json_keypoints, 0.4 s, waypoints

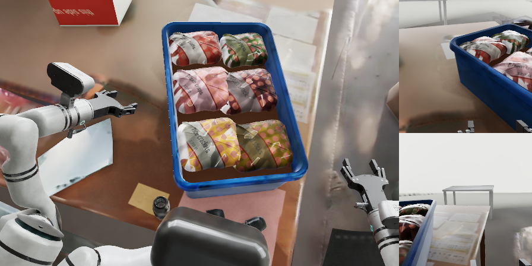R 420 -329 178, 93 25 -28, 25 -97 -3, 64. L 416 297 198, 72 -28 -64, -32 -95 5, 64. Camera 1 -2 952, 45 9 -89, 27 -96 3
{"right": {"points": [308.4, -358.7, 211.8, 409.1, -287.9, 179.6, 430.3, -369.4, 177.1]}, "left": {"points": [329.8, 330.1, 274.9, 402.5, 256.9, 200.5, 429.7, 336.5, 196.4]}}

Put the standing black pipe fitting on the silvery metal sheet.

{"left": {"points": [328.0, 230.1, 308.4, 347.8, 152.1, 209.9, 404.4, 214.5, 207.9]}}
